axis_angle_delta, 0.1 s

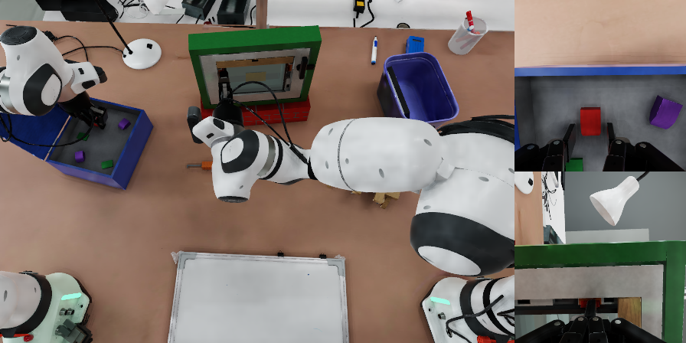R 558 93 235, 99 12 -1, 1 -1 100, 0. L 495 492 81, -1 -1 -100, -24 -97 1, 38. Camera 0 2 927, 38 0 -93, 1 -100 1

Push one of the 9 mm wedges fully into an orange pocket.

right position: -0.8 0.0 -0.1; rotation: -0.74 -0.50 0.45 1.0; gripper: 3.8
left rotation: -0.05 -0.99 0.11 0.1; gripper: 0.0
